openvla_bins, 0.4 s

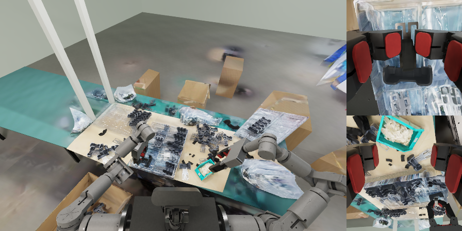R 299 326 1096, -34 49 81, -58 56 -58, 106. L -263 350 1262, -16 64 75, 41 -64 64, 3. Camera 1238, 3 -70 -71

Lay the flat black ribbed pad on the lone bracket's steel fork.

128 128 128 128 128 128 255 126 133 133 128 128 128 0
